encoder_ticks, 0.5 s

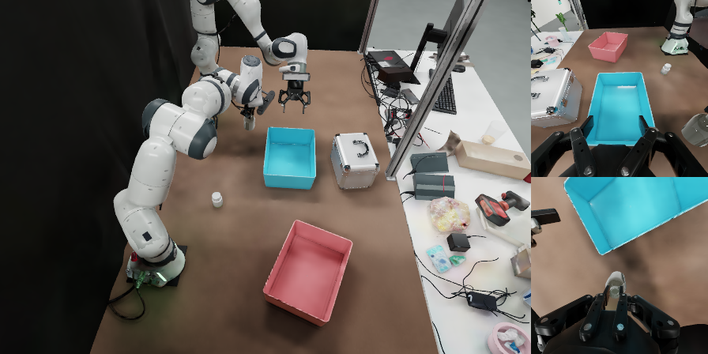R joints 40 29 30 -94 -5 131 94, 270 148 231, -8 26 -96, -44 -87 -20, 23. L joints -8 3 -19 -129 -62 136 110, 477 159 242, 0 -70 -71, -100 1 0, 88. Camera 431 -981 1180, -5 62 -78, 100 8 0
2501,2376,2392,977,1989,3544,3116,23,1958,2087,1831,580,1342,3594,3296,88

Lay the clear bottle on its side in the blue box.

2220,2276,2498,753,2387,3825,2746,0,1958,2087,1831,580,1342,3594,3296,88
